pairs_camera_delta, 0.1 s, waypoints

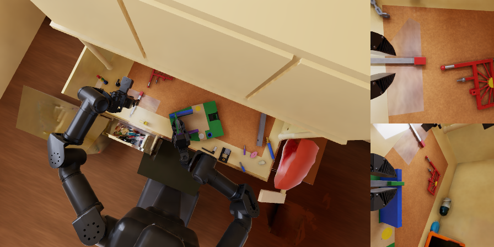R -43 -5 994, -22 -80 56, 97 -24 3, 18. L -297 -137 1075, 16 -15 98, 90 44 -7, 29. Camera 1126, 0 -12 -99

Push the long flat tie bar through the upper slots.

R: position x=+0 y=-1 z=+1 rotation rx=+0.0 ry=+0.3 rz=+0.2 grip=+1 | L: position x=-2 y=-2 z=+2 rotation rx=+0.3 ry=-0.1 rz=+0.1 grip=+1
